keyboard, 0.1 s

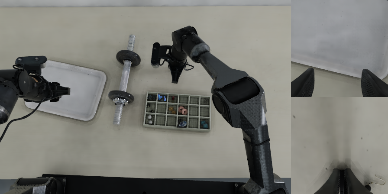R 99 842 439, -3 100 7, 13 -7 99, 6. L -301 707 284, 0 96 26, 100 0 -1, 50. Camera 855, -1 93 36, 100 1 0

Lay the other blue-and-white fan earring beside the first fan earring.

R> d1 r15 s1 i1 x5 L> x1
